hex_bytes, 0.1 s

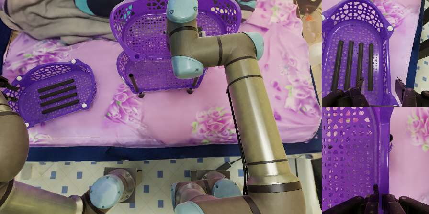R 40 684 394, 0 99 14, 4 14 -99, 6. L -673 795 284, 45 89 -6, 31 -22 -92, 57. Camera 1034, -3 96 27, 100 3 0

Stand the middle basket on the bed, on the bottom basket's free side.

A597B17DF807815891FF98008008008008008005BC
